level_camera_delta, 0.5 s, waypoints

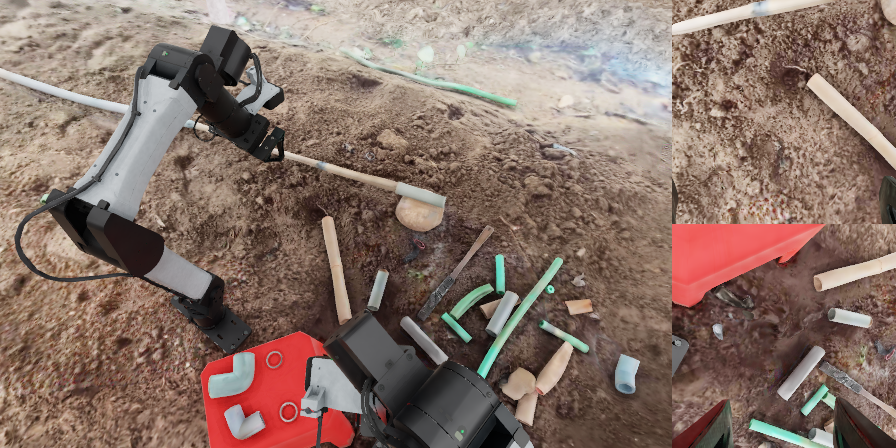R 54 558 124, -10 92 37, 5 -37 93, 51. L -150 517 551, 28 90 34, 81 -3 -59, 98. Camera 1186, 0 82 57, 100 0 0

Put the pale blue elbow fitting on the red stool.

R683523548496562498511 L500500500500500500500
